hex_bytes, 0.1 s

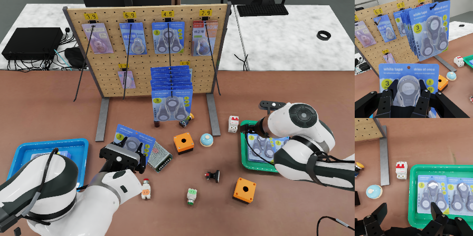R 322 819 466, 1 92 38, 100 2 -8, 89. L -142 650 327, 17 46 87, 93 22 -30, 47. Camera 1010, 0 84 55, 100 0 0

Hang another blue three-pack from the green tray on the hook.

8768E88D97F271E8140058CC9067C689B897750E9D
